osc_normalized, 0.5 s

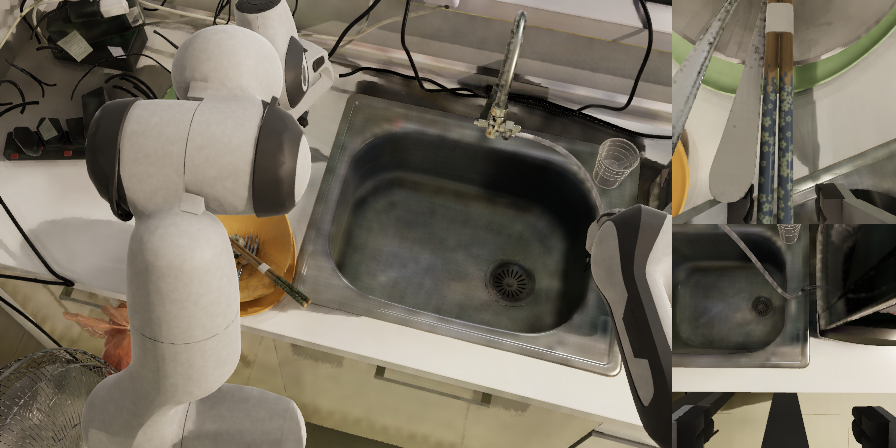R 330 -249 539, 7 1 -100, -1 -100 -2, 78. L 573 306 304, -8 -17 -98, 90 -43 0, 34. Camera -144 44 1415, 44 11 -89, 25 -97 0

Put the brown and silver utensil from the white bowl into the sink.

[0.000, 0.000, 0.000, 0.000, 0.000, 0.000, -1.00, -0.001, -0.002, 0.000, 0.007, 0.005, 0.000, 0.60]
